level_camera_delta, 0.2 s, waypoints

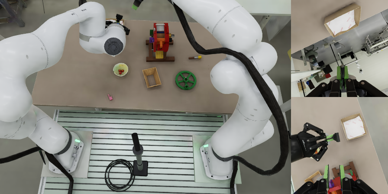R -34 735 754, -41 91 1, 32 13 94, 23. L -134 863 756, -7 58 81, -94 -32 15, 9. Camera 1076, 1 92 38, 100 -1 0

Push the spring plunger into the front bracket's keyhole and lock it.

R500500500500500500499 L510481500512513508491
